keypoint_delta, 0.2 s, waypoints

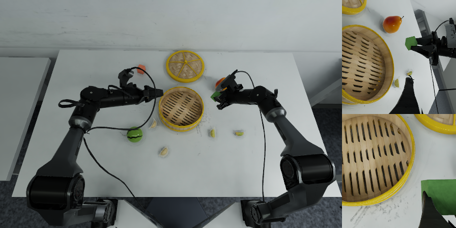R 222 701 400, -42 79 44, 71 -2 71, 27. L -46 573 337, 85 41 34, 52 -79 -32, 62. Camera 840, 2 91 41, 100 -2 0

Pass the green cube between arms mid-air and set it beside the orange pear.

R521522508538507522504509480 L500501500499503501503496498
